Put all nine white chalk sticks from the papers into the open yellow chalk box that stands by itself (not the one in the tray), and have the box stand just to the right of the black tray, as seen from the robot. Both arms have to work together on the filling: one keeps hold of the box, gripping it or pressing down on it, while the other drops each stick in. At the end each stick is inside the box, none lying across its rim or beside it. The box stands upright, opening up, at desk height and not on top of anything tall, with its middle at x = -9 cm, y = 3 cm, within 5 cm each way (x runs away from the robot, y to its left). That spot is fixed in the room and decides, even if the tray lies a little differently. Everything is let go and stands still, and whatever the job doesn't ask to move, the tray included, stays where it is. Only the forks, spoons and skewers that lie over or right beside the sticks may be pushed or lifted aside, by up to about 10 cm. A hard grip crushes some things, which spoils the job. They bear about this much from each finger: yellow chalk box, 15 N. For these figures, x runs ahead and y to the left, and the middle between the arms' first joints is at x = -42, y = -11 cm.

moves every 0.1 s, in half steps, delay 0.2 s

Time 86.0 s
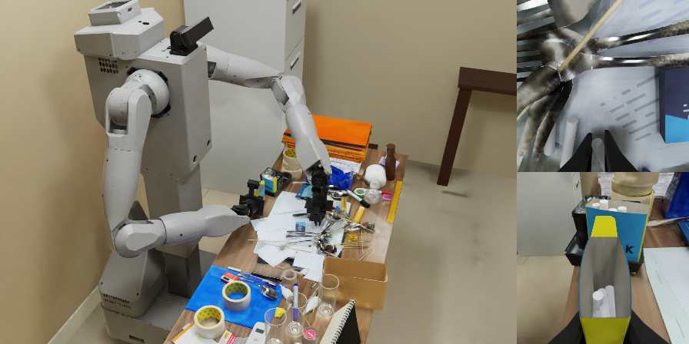C534 R503819667532529590594500467026e393782564 L560826631501600495403502523010e530733731

hold
hold
L499500498500500500514
L499498498500500500512
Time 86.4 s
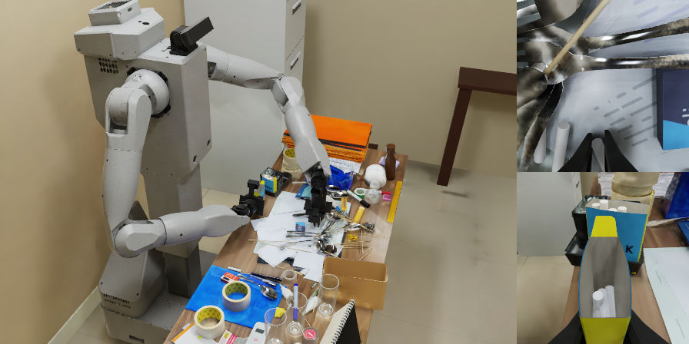C534 R503819667532529590594500467026e393782564 L559826631501600495403502523010e530734731

L499500498500500500507
hold
hold
hold
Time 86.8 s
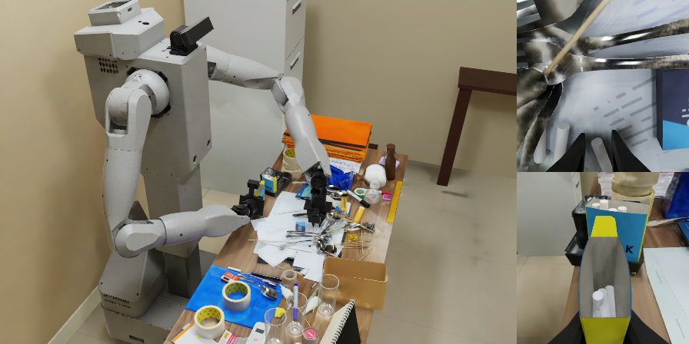C534 R503819667532529590594500467026e393782564 L559826631501600495403502523021e530734731

L499500504496488501500
L501498510494476502500
L495502517492472503500
L507496525494472502500
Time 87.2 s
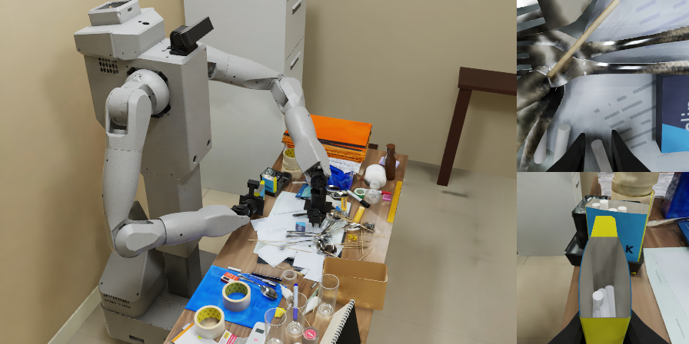C534 R503819667532529590594500467026e393782564 L557827629500600492401501516021e530733732

L512492521494478500500
L510496522493482498500
L503500520493480498500
L495502517494480502500
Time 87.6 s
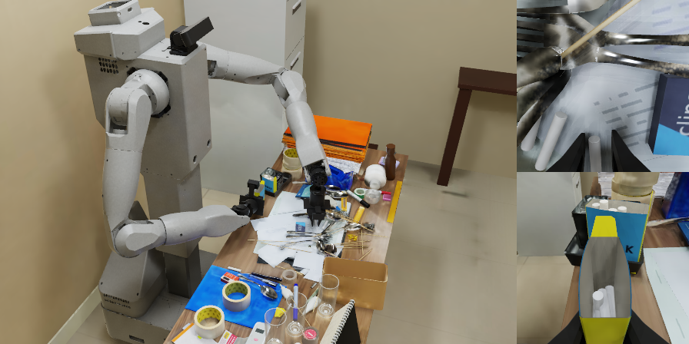C534 R503819667532529590594500467026e393782564 L558826632501599488400501502021e531729735

L500500511498490501500
L504498505
L503498503
hold
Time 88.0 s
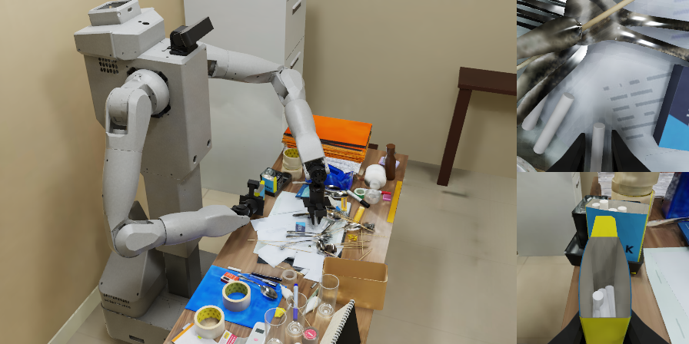C534 R503819667532529590594500467026e393782564 L558826635502599485400501492021e531729739

hold
L502498499500500500495
L502498499500500500495
L502498499500500500495
L502498499500500500495
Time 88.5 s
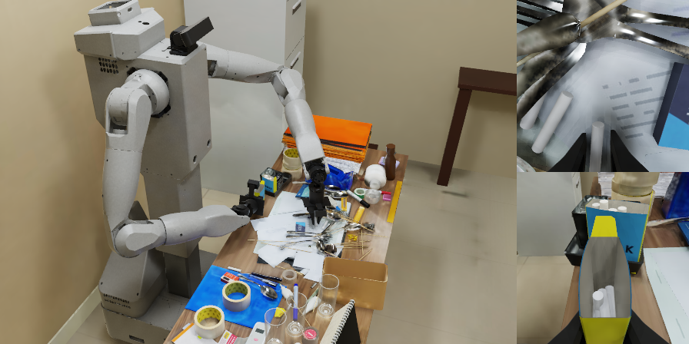C534 R503819667532529590594500467026e393782564 L558826635502599485400501492016e531729739

L500500500500500500495
L500500500500500500495
L500500500500500500495
L500500500500500500495
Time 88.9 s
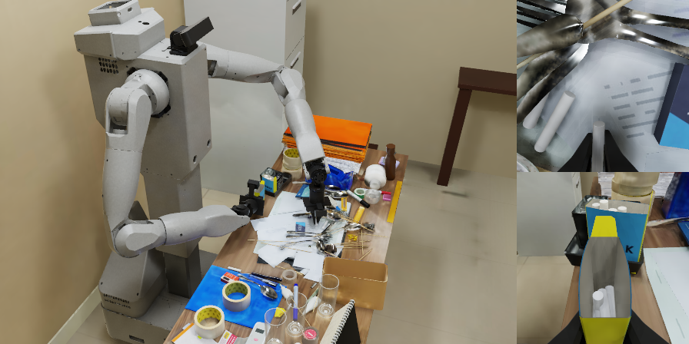C534 R503819667532529590594500467026e393782564 L559826635502599485400501492009e531728739

L500500500500500500495
L500500500500500500495
L500500500500500500508
L498466501
L497432503
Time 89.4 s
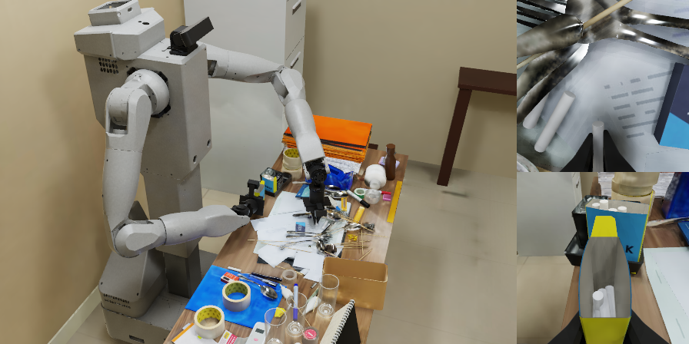C534 R503819667532529590594500467026e393782564 L559826635502599485400501492008e531726739

L487406507491508499500
L488398513485514495500
L469410532484516497500e479478588
L452424545485518501500e468492594
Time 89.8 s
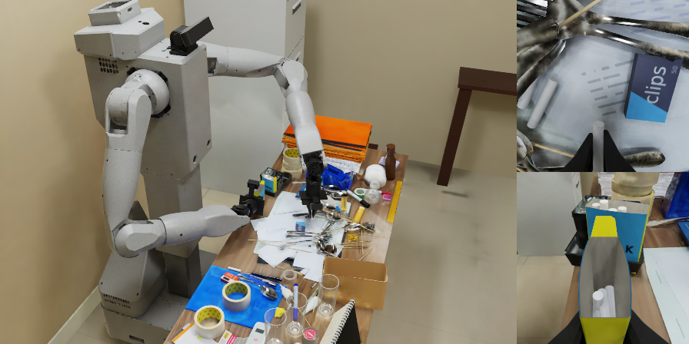C534 R503819667532529590594500467026e393782564 L554812635500598481400500497008e532719745

L433458551487516505500
L435478551489514504500
L440490545490514501500
L442494544490514501500e455524569
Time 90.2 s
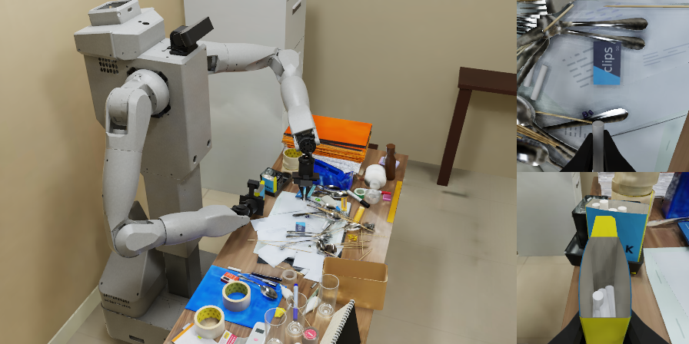C534 R503819667532529590594500467026e393782564 L543801643496596471400499508008e528715760

L441496538488514502500e450534567
L435504543488514502500e445536571
L417516553489514506500
L423518557491512505500
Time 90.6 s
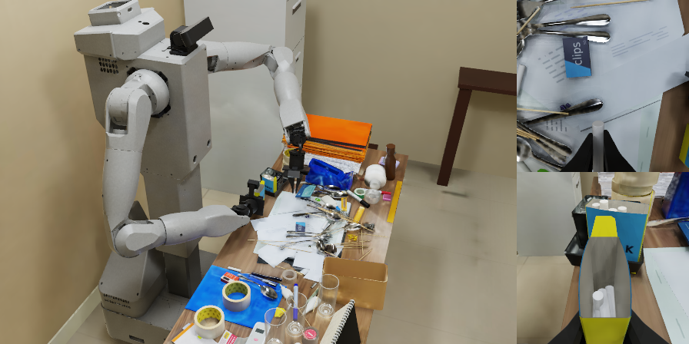C534 R503819667532529590594500467026e393782564 L535798647495593464402501518008e522717770

L456504533494508500500
L461498529494508500500e458518543
L454498531491510499500e447522549
L425506540488514502500e440520558
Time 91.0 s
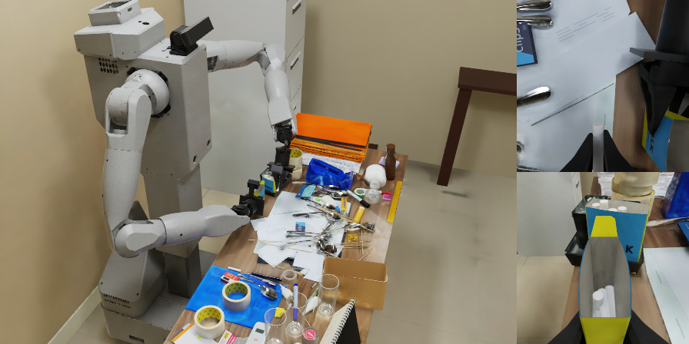C534 R503819667532529590594500467026e393782564 L523800657490591461403500525008e512719782

L423520547494510508500e448512551
L446520540500502506500
L469508522
L470498506
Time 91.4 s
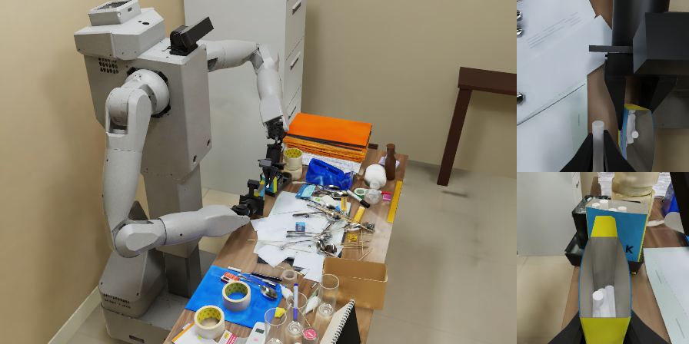C534 R503819667532529590594500467026e393782564 L511802664484589457405498531008e505721789

L472502510499502498500
L476504511e479512514
L483504511e479512514
L479508512
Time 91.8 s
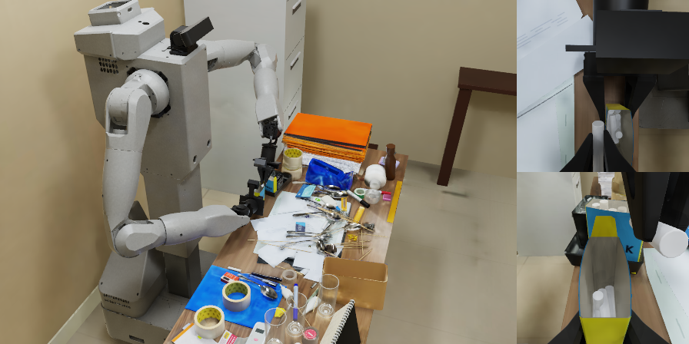C534 R503819667532529590594500467026e393782564 L506801663485588456405501532008e503721791

L476510511501502502500
L484504508
L486504507
L489502506
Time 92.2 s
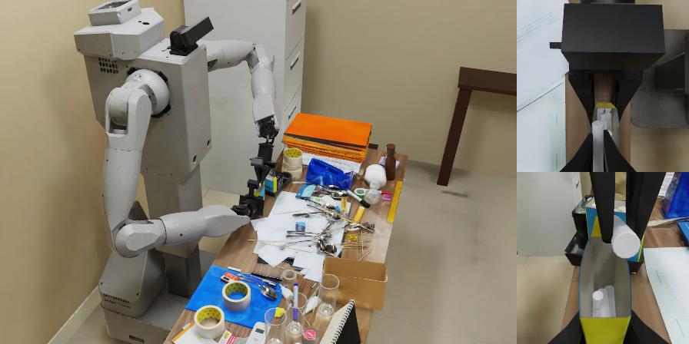C534 R503819667532529590594500467026e393782564 L503801665485588456405500532008e500722793

L495502504
hold
hold
hold
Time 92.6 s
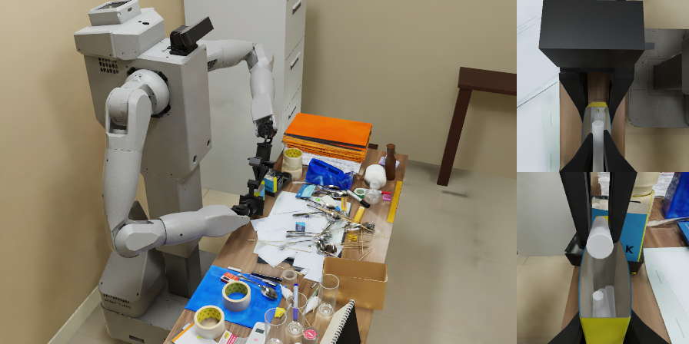C534 R503819667532529590594500467026e393782564 L502802666485589456405500533008e499722793

hold
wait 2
L500500500498500501514
L500500500500500500507
hold
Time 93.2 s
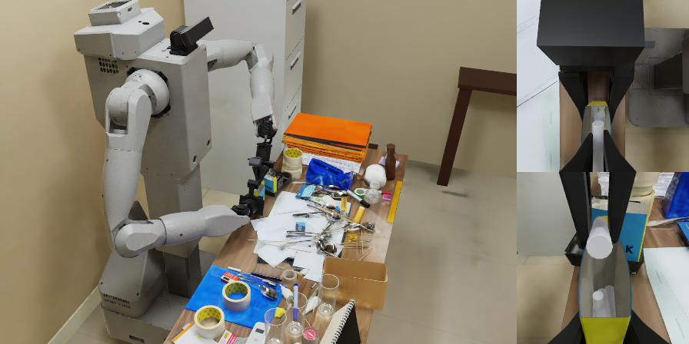C534 R503819667532529590594500467026e393782564 L502802666485588456406501533010e499722794

hold
hold
hold
hold
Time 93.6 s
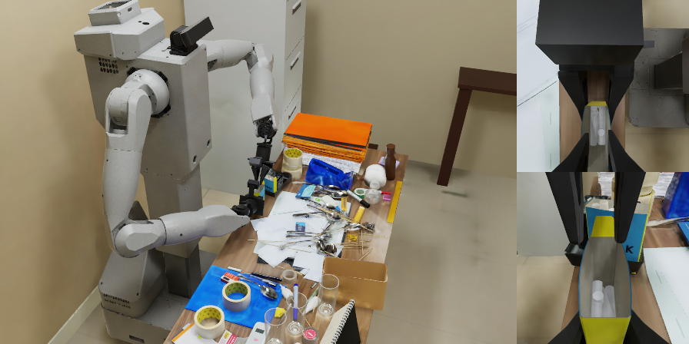C534 R503819667532529590594500467026e393782564 L502802666485588456405501533015e499722793

L528492488502502493500
L554486479503504486500
L561484476503502484500
L561490463502502482500
L560504459506502481500
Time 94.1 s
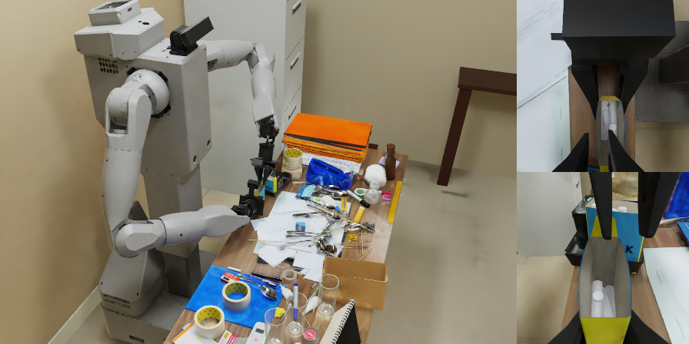C534 R503819667532529590594500467026e393782564 L509801664491590458406506534015e502723791

L538506469504502488500
L533508461502504489500
L540516456503504486500
L559522451506502481500e529534445
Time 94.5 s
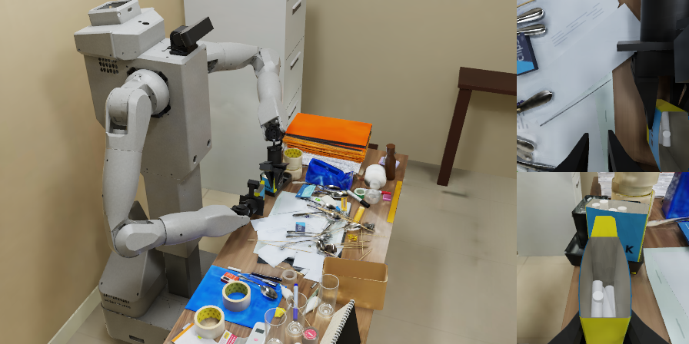C534 R503819667532529590594500467026e393782564 L517801657499592460408515536015e508726783

L535510460502504489500e518526462
L526512461501504491500
L533524463504502488500
L554526455507502483500
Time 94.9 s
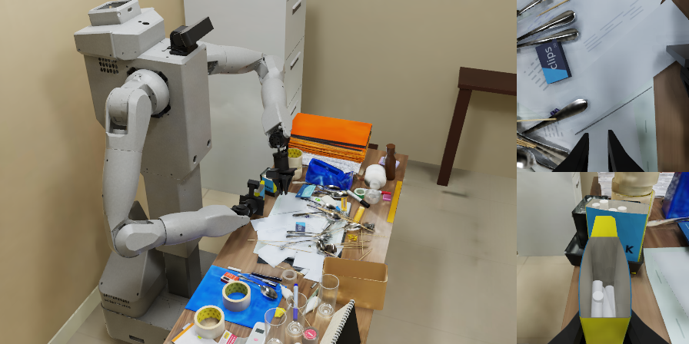C534 R503819667532529590594500467026e393782564 L526803650509592462411524538015e512729776

L535508460502502489500
L533506456502504489500
L543514455503504484500
L563520452505502479500e518526443
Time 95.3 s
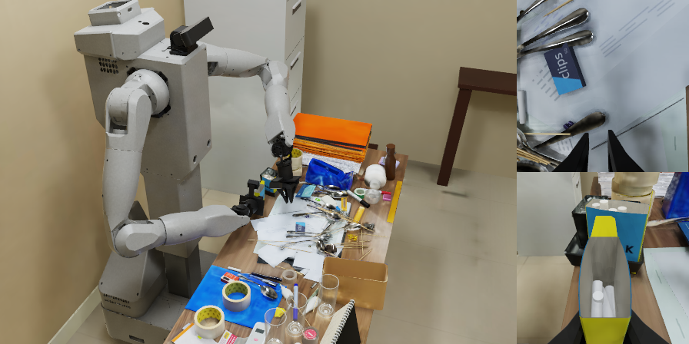C534 R503819667532529590594500467026e393782564 L533808642515592465414530541015e517733767

L534510464502502489500e507524461
L524514461503502490500
L534522458504502488500
L551528454507502483500
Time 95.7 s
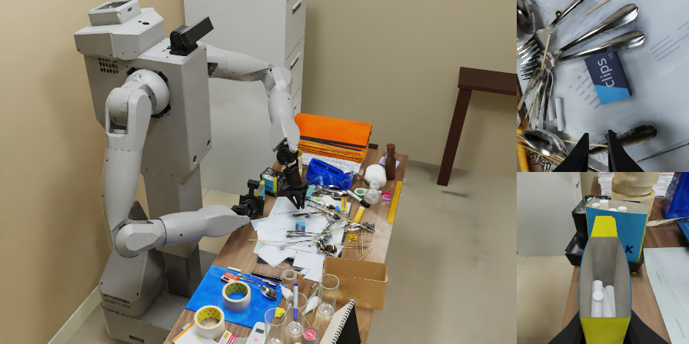C534 R503819667532529590594500467026e393782564 L542810635526591466418539542015e520736758

L535508462502502489500
L529502462501502491500e502522463
L533508467502502489500e499526467
L535520475504500488500
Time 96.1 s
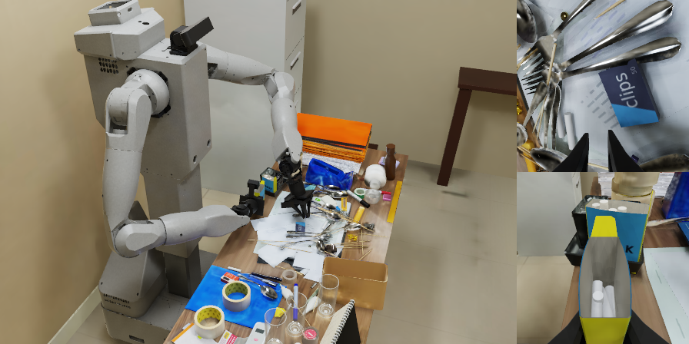C534 R503819667532529590594500467026e393782564 L549814629532590470422543545015e522738751

L514526480504502494500
L505514485
L508510487
L510514492e488522491
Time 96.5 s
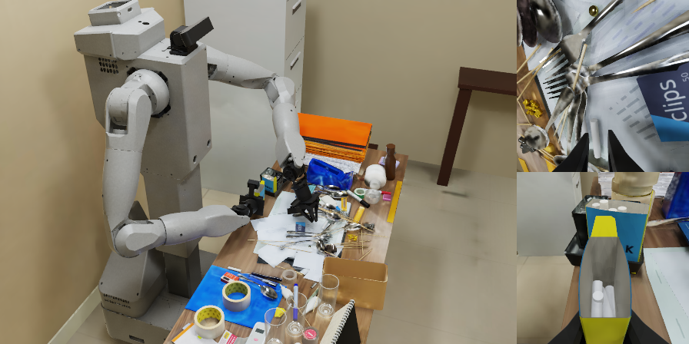C534 R503819667532529590594500467026e393782564 L556817626538588471425548546015e522741746

L513516495e487524492
L503522497502500499500
L495524498
L498518494
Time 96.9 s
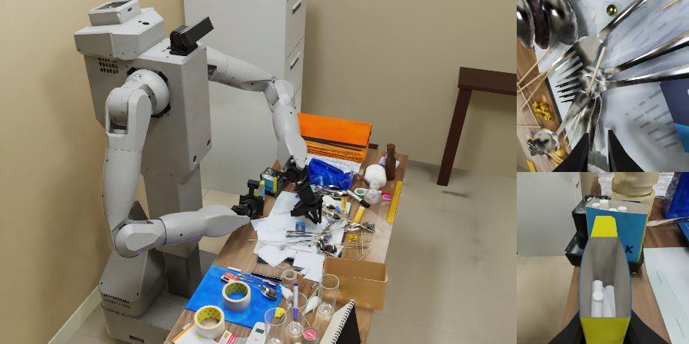C534 R503819667532529590594500467026e393782564 L560817624541587471426550546015e521743744

L502514495
L504510499e492514496
L499506498e493512498
L494506500
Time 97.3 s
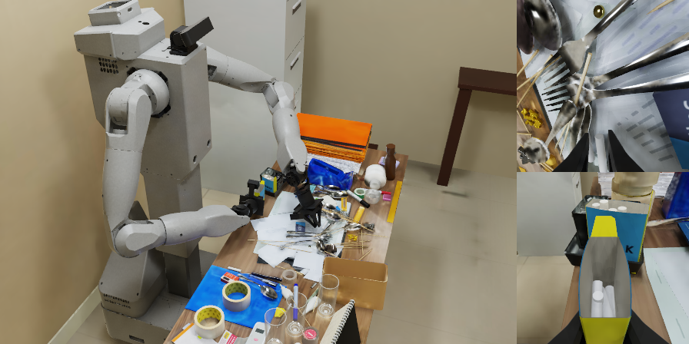C534 R503819667532529590594500467026e393782564 L559821623540587472426549547015e521745742

L496504499
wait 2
L497506497500500500495
L494512496500500500495
L496518495500500500495
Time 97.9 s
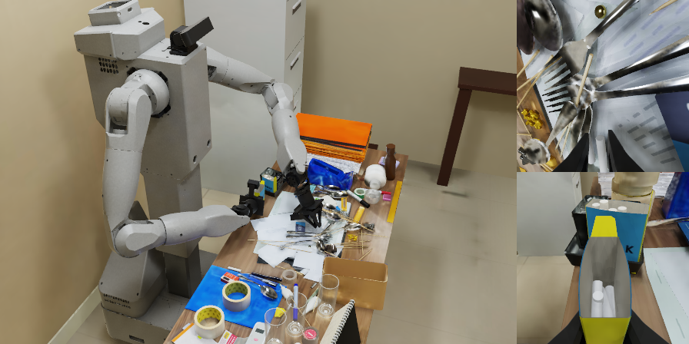C534 R503819667532529590594500467026e393782564 L559821623540587471426549546013e520746742

L499520498500500500495
L502520499500500500495
L504516499
L506512498
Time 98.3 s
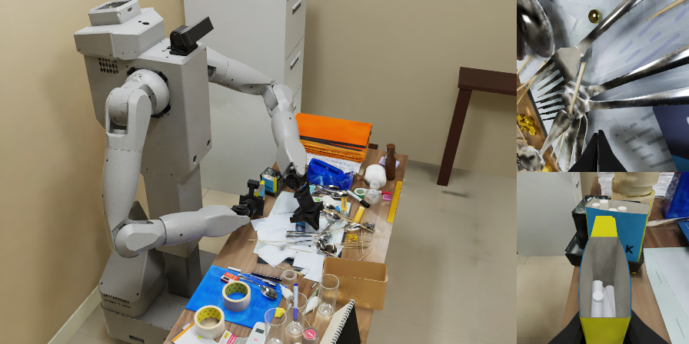C534 R503819667532529590594500467026e393782564 L559823622540587471426549546000e520747741

L507508495e492514494
L511504496e492514494
L508504497
L509500497
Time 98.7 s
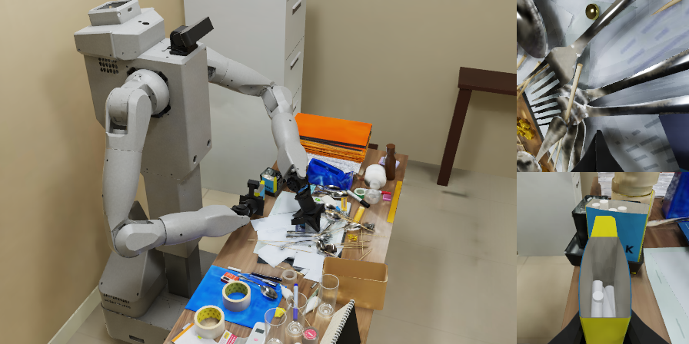C534 R503819667532529590594500467026e393782564 L561825622540587471426549546000e519749740

L513494495
L519494493
L524492491
L530492489
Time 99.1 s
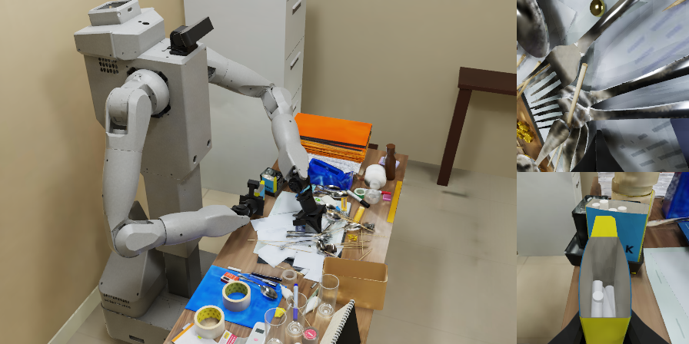C534 R503819667532529590594500467026e393782564 L562826621539587472426548547000e519750739

L528492490
L522496490e498508488
L516498492e495512491
L503498497
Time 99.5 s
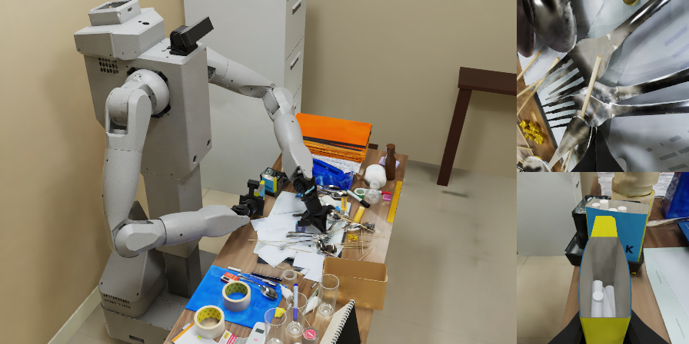C534 R503819667532529590594500467026e393782564 L567825620539588472426548547000e520749737

L487500505
L482474509
L483446506
L498456507
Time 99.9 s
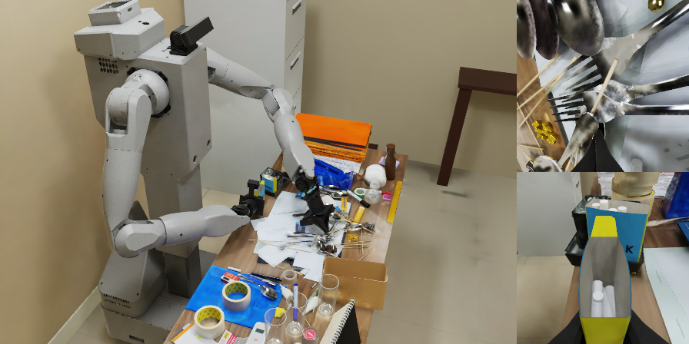C534 R503819667532529590594500467026e393782564 L567823618539587471426549546000e519750736

L512476504
L510494505e496504501
L503500503
L495508504
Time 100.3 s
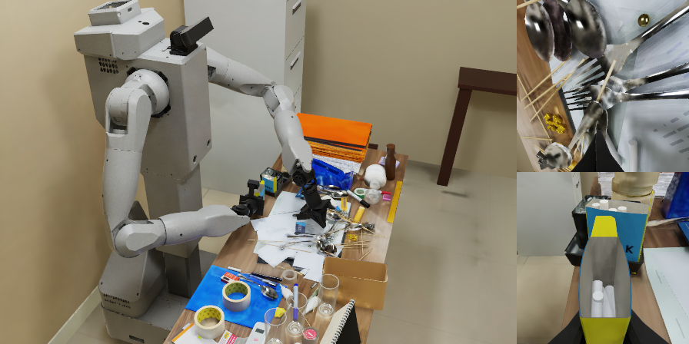C534 R503819667532529590594500467026e393782564 L566816618540587470427550547000e520747738

L499504503
hold
hold
hold
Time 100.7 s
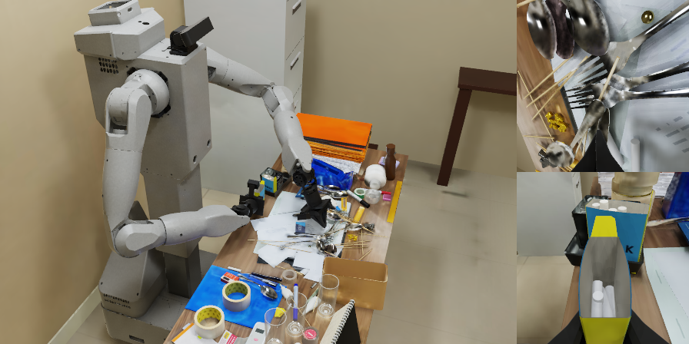C534 R503819667532529590594500467026e393782564 L565817618540587471427549547000e520748739

L499498509499498515517
L497496516499498528517
L506492521499496532514
L512490521498496530500
L509488518496498531500
L506488517496498531500
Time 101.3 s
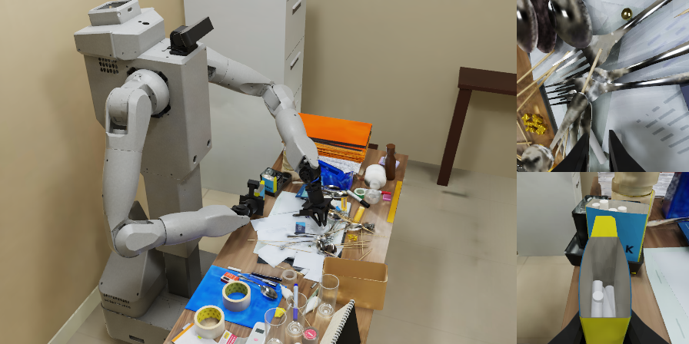C534 R503819667532529590594500467026e393782564 L564817622520594471417532546016e520747740

L507490519498498530500
L507490519498498530500
L506488517498498530500
L508486516498496530500
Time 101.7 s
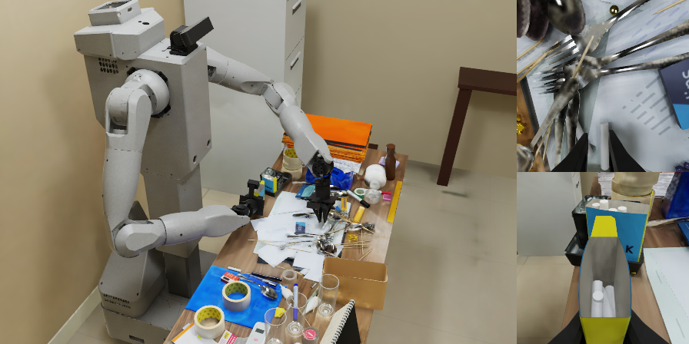C534 R503819667532529590594500467026e393782564 L563816626501595470412515545016e521746741

L509500507498498518500e497508492
L508510499e493514492
L499520496
L487524494
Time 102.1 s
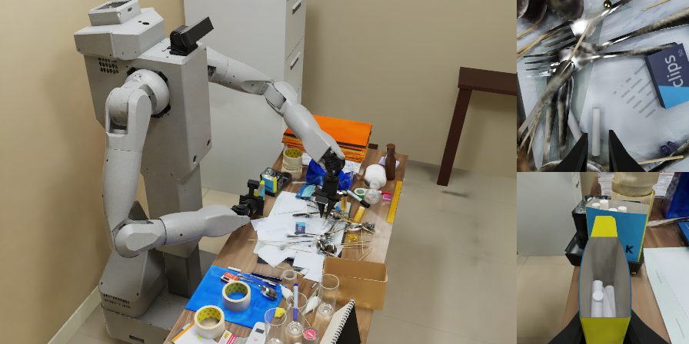C534 R503819667532529590594500467026e393782564 L566814629486594468409500542016e522745740

L492522494
L501516496
L504514499
L501508497
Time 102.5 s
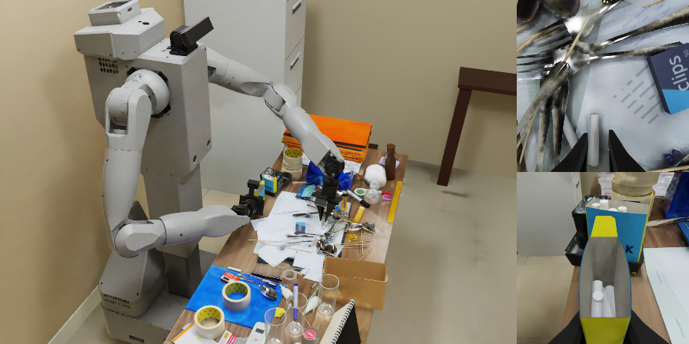C534 R503819667532529590594500467026e393782564 L565819629485594468409500543016e520747739

L499504496
L501500496
L502500495
hold
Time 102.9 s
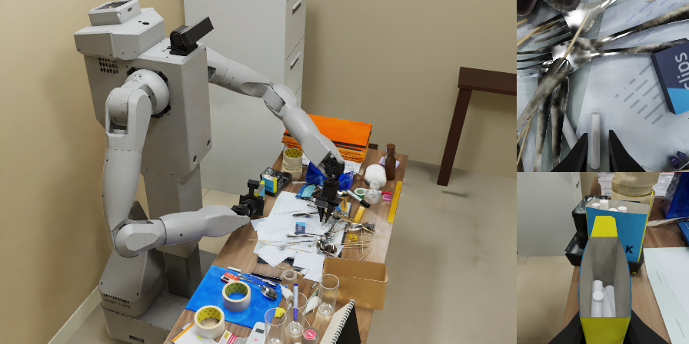C534 R503819667532529590594500467026e393782564 L565820629485594468409500542016e520747739

hold
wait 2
L500508500
L500514500
L497518499
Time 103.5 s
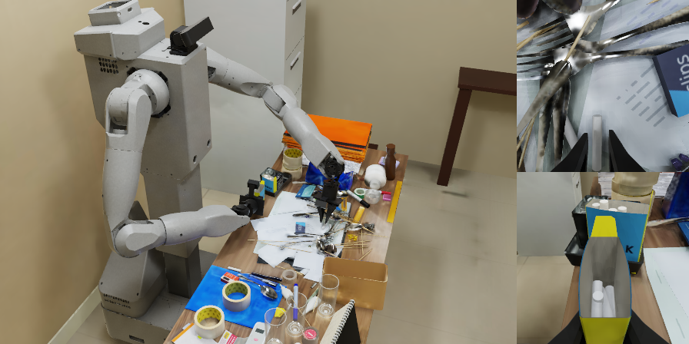C534 R503819667532529590594500467026e393782564 L565820629485594468410500543016e520748738

L496520499
L496518499
L497518499
L497516499
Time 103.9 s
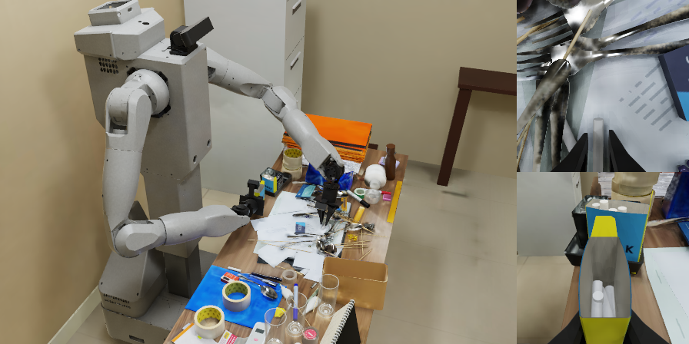C534 R503819667532529590594500467026e393782564 L565823628485594468410500543016e520749738

L497512499
L496506499
hold
hold
